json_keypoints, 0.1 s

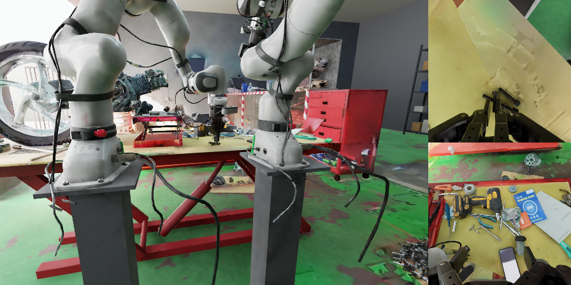R 349 -352 384, 46 1 -89, -1 -100 -2, 90. L 313 -161 20, 0 0 -100, -68 73 0, 12. Camera -685 87 233, 95 -22 -22, -23 -97 0
{"right": {"points": [294.2, -353.0, 490.4, 349.9, -296.8, 384.9, 348.6, -406.4, 382.8]}, "left": {"points": [313.1, -161.3, 140.4, 302.2, -149.3, 20.4, 323.8, -172.8, 20.4]}}

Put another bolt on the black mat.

{"left": {"points": [312.2, -159.0, 142.4, 305.3, -151.3, 22.4, 319.1, -166.2, 22.4]}}
